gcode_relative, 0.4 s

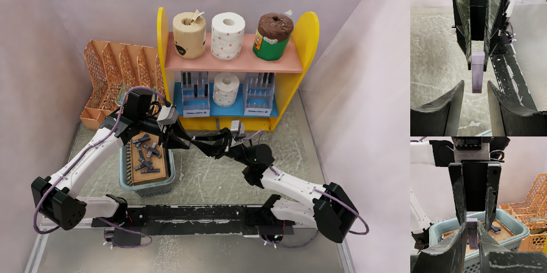R 176 -2 334, 21 88 42, 98 -21 -5, 12. L 183 25 305, -22 -95 -20, -97 21 6, 30. Camera -178 -8 951, 51 -3 -86, -1 -100 3

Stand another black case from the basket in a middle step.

T1 G91 G1 X14.9 Y-27.8 Z-7.1 A2.5 B-1.2 C-10.1 S0.0
T2 G91 G1 X6.7 Y37.3 Z0.2 A2.7 B-6.1 C8.7 S30.3
